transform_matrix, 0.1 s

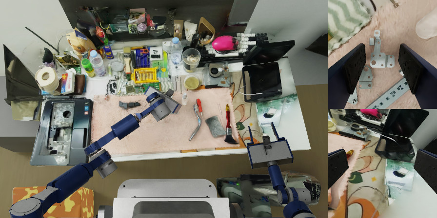R 386 -395 137, 93 1 -37, 11 -96 26, 86. L 558 -12 19, 32 -24 -92, -58 -82 1, 43. Camera 57 19 1264, 35 0 -94, 0 -100 0
right matrix: 0.356 0.110 0.928 0.386 0.284 -0.959 0.005 -0.395 0.890 0.262 -0.373 0.137; gripper: 0.086
left matrix: 0.750 -0.576 0.324 0.558 -0.526 -0.817 -0.237 -0.012 0.401 0.008 -0.916 0.019; gripper: 0.043

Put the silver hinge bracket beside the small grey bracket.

right matrix: 0.356 0.111 0.928 0.386 0.284 -0.959 0.005 -0.394 0.890 0.262 -0.373 0.137
left matrix: 0.750 -0.576 0.324 0.558 -0.525 -0.817 -0.237 -0.012 0.401 0.008 -0.916 0.023; gripper: 0.048
